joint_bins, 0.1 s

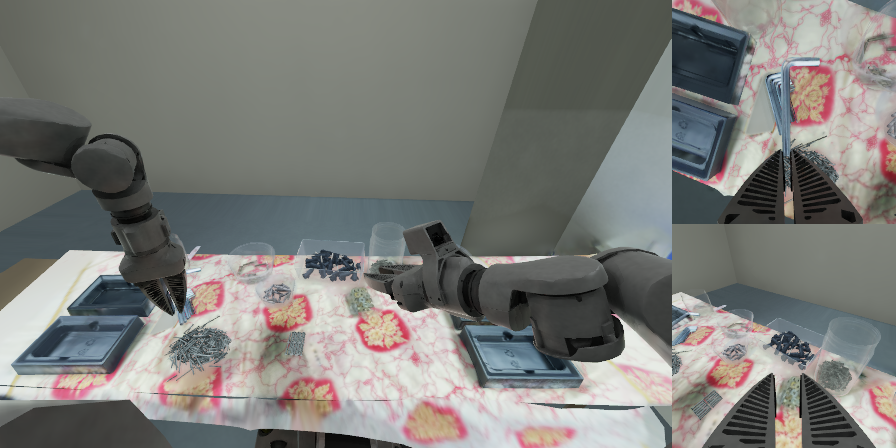R joints -94 -44 -1 -157 88 -65 -48, 184 -64 159, 72 40 -57, 50 -87 1, 32. L joints -51 66 158 -103 -166 39 54, 172 374 78, 1 3 -100, 34 -94 -3, 9. Base. Camera -233 26 557, 84 -1 -54, -1 -100 0

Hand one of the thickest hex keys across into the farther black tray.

128 120 125 128 128 137 129 67 126 124 125 125 132 136 127 0 128 128 128
